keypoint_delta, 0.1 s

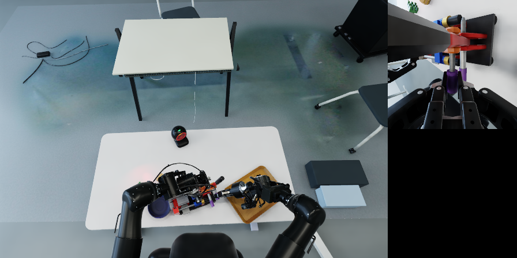R 102 1150 249, -72 70 -5, 67 71 22, 16. L -6 1172 269, 15 99 5, 35 -1 -94, 31. Camera 1292, -2 87 49, 100 2 0

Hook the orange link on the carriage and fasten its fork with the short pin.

R495497515502503503496497501 L501501498498499503501500494
